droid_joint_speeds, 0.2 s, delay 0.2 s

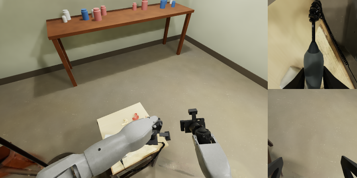R joints 7 -9 1 97 1 -39 -1, 589 -286 116, 78 -9 -62, 2 -99 16, 89. L joints 32 20 -64 -87 -48 54 83, 472 -31 78, 0 1 -100, -100 3 0, 28. Torso joints -415. Base. Camera 159 58 859, 69 1 -72, 1 -100 0

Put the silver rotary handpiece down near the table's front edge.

[0.00, 0.00, 0.00, 0.00, 0.00, 0.00, 0.00, 0.01, -0.54, -0.34, 0.59, 0.07, -0.63, -0.08, 0.08, 0.84, 0.000, 0.000, 0.000, 0.00]
